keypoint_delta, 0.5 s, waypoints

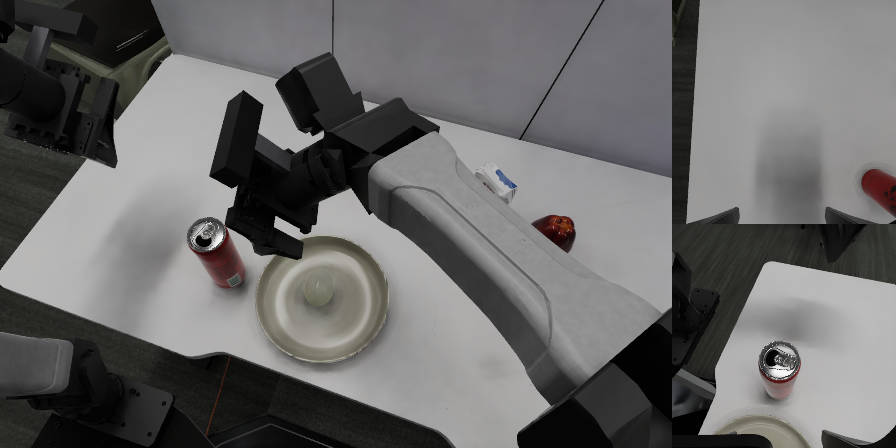R -87 482 266, -74 67 6, 7 -1 100, 74. L -342 466 364, 13 91 39, 95 0 -30, 74. Camera 669, 0 88 48, 100 0 0

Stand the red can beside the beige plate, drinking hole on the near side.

done
